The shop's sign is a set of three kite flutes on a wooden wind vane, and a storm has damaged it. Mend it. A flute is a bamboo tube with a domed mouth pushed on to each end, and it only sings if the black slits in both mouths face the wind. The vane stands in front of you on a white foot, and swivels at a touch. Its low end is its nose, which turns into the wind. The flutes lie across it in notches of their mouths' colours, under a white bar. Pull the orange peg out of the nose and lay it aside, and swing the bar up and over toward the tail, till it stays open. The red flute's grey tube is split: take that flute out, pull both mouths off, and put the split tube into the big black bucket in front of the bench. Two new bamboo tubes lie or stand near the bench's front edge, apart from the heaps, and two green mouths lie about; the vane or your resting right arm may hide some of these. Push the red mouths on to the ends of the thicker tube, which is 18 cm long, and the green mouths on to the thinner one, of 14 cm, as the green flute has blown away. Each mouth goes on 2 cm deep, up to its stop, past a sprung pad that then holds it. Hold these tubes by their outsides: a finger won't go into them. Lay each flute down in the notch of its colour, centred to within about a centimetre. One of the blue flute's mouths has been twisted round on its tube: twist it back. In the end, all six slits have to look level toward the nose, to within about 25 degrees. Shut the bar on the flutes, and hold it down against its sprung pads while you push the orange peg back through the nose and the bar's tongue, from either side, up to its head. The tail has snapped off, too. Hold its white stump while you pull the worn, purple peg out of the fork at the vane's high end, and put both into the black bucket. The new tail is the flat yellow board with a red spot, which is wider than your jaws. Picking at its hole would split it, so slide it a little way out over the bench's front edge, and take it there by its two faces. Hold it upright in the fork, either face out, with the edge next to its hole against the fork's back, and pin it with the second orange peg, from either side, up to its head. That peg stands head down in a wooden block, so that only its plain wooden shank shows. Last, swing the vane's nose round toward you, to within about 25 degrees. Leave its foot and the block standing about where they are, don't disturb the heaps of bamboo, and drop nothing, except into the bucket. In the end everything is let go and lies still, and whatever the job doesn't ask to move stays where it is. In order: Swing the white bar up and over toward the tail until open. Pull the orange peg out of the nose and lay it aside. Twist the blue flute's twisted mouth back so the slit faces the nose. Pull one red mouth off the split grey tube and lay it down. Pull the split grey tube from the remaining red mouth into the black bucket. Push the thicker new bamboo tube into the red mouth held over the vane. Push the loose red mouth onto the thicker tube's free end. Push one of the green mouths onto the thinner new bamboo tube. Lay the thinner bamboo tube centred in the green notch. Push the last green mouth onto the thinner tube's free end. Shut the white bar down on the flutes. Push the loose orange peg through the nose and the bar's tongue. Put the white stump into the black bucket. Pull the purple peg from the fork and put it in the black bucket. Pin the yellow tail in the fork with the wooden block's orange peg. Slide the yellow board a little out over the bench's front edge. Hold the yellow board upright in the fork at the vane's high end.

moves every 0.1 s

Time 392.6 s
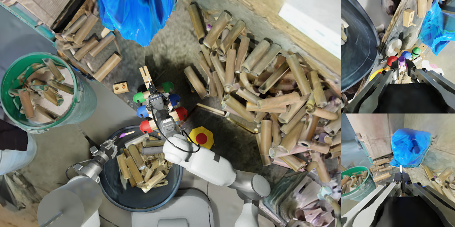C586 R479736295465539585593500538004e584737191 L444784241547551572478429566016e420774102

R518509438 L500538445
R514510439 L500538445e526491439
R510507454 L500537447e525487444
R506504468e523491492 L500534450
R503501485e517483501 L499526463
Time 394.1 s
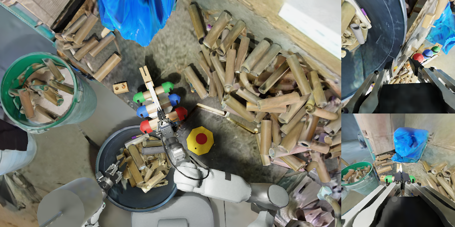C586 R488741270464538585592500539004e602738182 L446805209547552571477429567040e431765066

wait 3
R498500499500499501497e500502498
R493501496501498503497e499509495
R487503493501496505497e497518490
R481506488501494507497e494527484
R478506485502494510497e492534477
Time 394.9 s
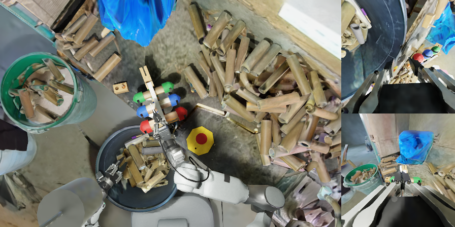C586 R482741267455532584589506545004e600745176 L446805209547552571477429567040e431765066

R478509481503493511497e491539470
R480510478503492511497e490542462
R485511477503493511497e489543454
R490512475504494510497e487542447
R495517472504495509497e487540439
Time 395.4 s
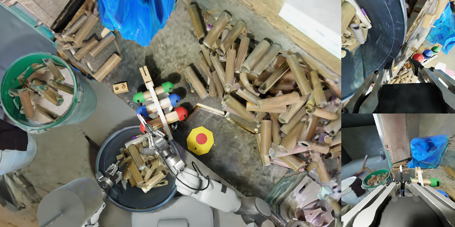C586 R473744254440514578580517558004e595765155 L446805209547552571477429567040e431765066

R501523470504496506497e487535433
R506529469504496503497e488529429
R510534467503496500497e488522426
R513541464502497497497e488514425
R514546462501497495497e488507426
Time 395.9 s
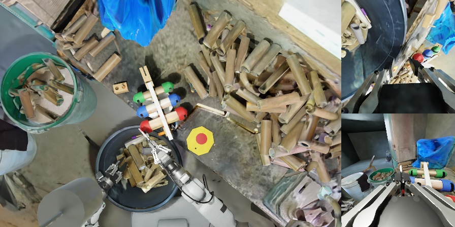C586 R476759237433507573574511567004e590777120 L446805209547552571477429567040e431765066

R513550460499496493497e489501430
R514552459498496492497e490495435
R514550460497496491497e491491441
R513547462496496491497e492489450
R511538467497497493497e493489460
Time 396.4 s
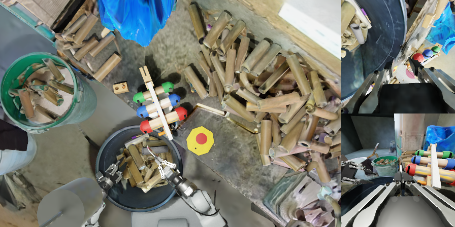C586 R482783217428520567568501573004e586775092 L446805209547552571477429567040e431765066

R509529475497498494497e495490470
R506519484497499496497e497494483
R504507494e499497493
R502502499
hold
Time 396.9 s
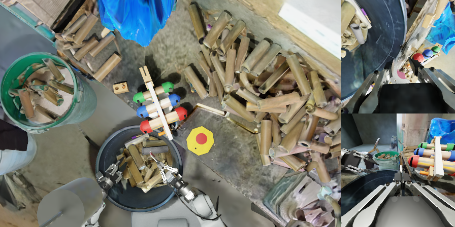C586 R484789211428524565567500574004e585772085 L446805209547552571477429567040e431765066

hold
hold
R500501500500500500527 L497498508502501504500
R500501500500500500527 L495496516505502508500
R500501500500500500521 L490490533510505516491
R500501500500500500506e512499507 L486488544513508522491e471504529
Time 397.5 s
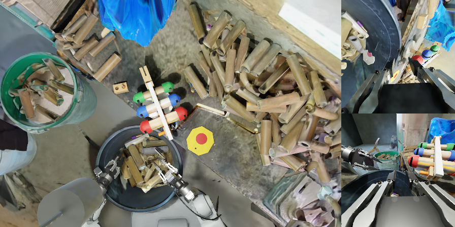C586 R484789211429525566568500574029e585772085 L442804218541553574494421561035e427766072

Re515498508 L485484552515509525493e463502536
L485486553515509528500
L486486554514510528500
L486485554513510528500e465495546
R500498501 L488488556512509529500e465492548
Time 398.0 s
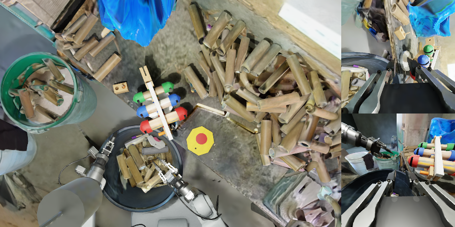C586 R484789211428525565567500574030e588772086 L432797245526552581546419537031e411767092

R501496502501501500500e510499506 L492493555510509530500
R502487507504503501500e508500506 L501499556509509530500
R502478511507504501500 L506502558509509530500
R503468516509506501500 L511506557507509530500
R504463520511507502500 L511508556506508530500
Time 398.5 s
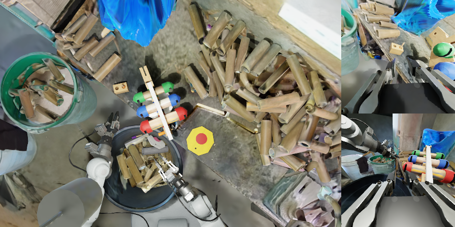C586 R485782216433519572572495569030e588772088 L431798270511551585585451519031e404765116

R504462522511507502500 L512507552505507527500
R505467523510508502500 L512508547504507525500
R504472527510507502500e499508521 L510506541503506522500
R503481530510507502500e502509529 L508505536502504519500
R503489534510506501500 L506503527501503514500
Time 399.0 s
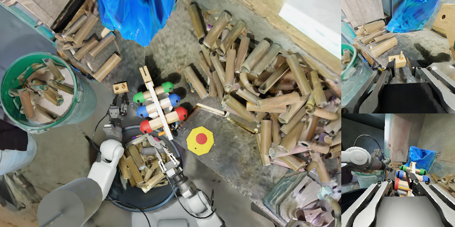C586 R487765231444499583582484556030e584776096 L435802293498548588600494506031e408763139

R501493535508506501500 L504502519501502509500
R504494536508507501495 L501500509501501504500
R504493534508506501495e499506534 L502499503
R503498525505504500500e508502532 L500498502
R500498517504503500500 L500497502
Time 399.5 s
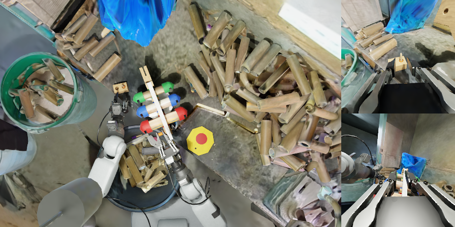C586 R489762246452488587587480545025e581780109 L436803296496548588600500504031e409762143

R499500508 L500497502
R500501502e505499506 L501497501
Re508499505
hold
hold
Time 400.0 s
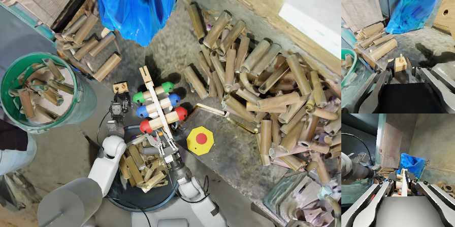C586 R488762248453486587588479544025e581780111 L436802297496548588600500504031e409762144

hold
hold
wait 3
L500502503
L500504505
L499508510
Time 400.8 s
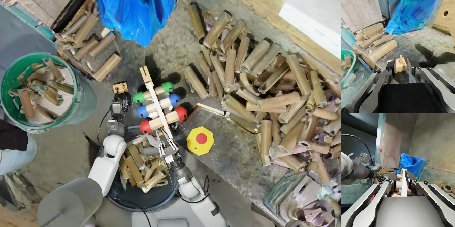C586 R489762248453486587588479544025e582780112 L436802299497547588600500504031e410762145

L499512513
L498514515
L498515516
L497514516
L498513515
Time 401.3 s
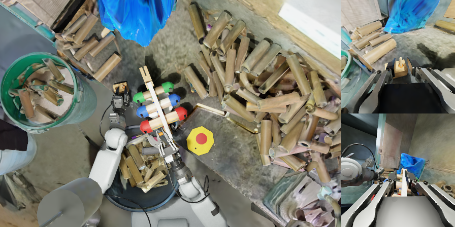C586 R489762248453486587588479544025e582780112 L436808306497547588600499504031e414761151

L497511511
L498508507
L498505503
L499502501
L499502500500500500469
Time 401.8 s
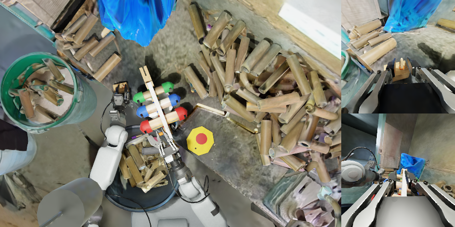C586 R489762248453486587588479544025e582780112 L436810309496547588600500504026e416761154

L500501500500500500469
L500501500499500501480
L500501500499500501493
L500501500500500500493
L499501499500500500493
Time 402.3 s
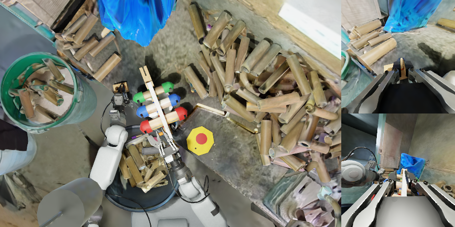C586 R489762248453486587588479544025e582780112 L436810309496547588600500504008e416761155

L500498499
L500494499
L499486500
L498480500
L498473501
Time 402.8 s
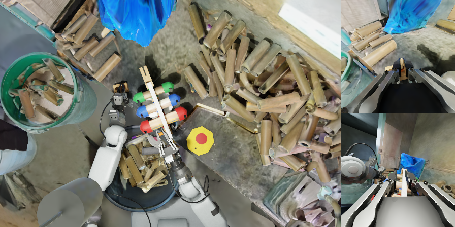C586 R489762248453486587588479544025e582780112 L436806309496548587600500504008e415760154

L499469501
L499471502
L500477502
L499488501
L498494500
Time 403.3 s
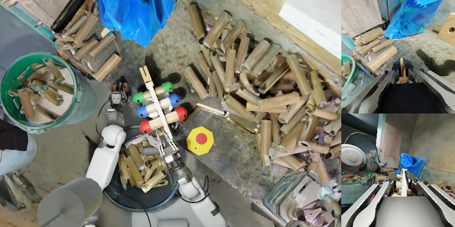C586 R489762248453486587588479544025e582780112 L436796309496548588600500504008e413759154

L498498500
hold
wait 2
L499492495501503500493
L499484490501506500493
L499468480502511500493
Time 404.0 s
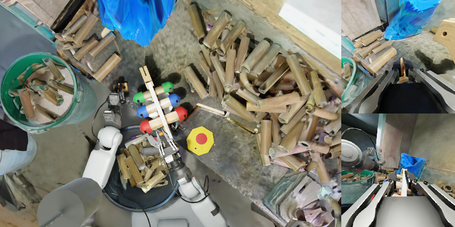C586 R489762248453486587588479544025e582780112 L436791306502547588600500497008e407756151

L503456472502516500493
L505449467504518501493
L509448465505519501493
L523458461505520501493e462468475
L531464460506520501493e469470478
